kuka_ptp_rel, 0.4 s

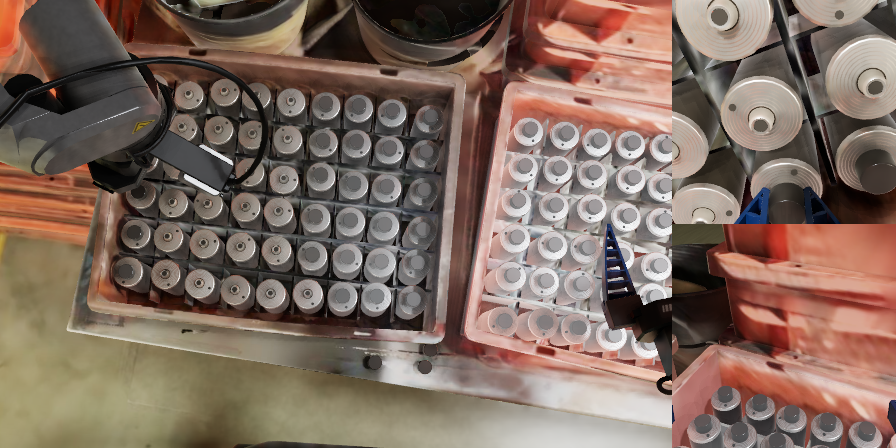R joints 29 -11 -30 -132 97 -46 33, 339 -318 229, 93 25 -27, 27 -96 2, 101. L joints -81 56 -89 -89 -95 -67 -33, 407 225 101, 2 6 -100, -94 34 0, 15. Camera 180 -12 1020, 17 1 -98, 7 -100 0

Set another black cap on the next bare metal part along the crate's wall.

L: PTP_REL {A1 0.07, A2 -0.28, A3 -0.04, A4 0.31, A5 -0.08, A6 0.06, A7 -0.04}
L: GRIP(0.0)
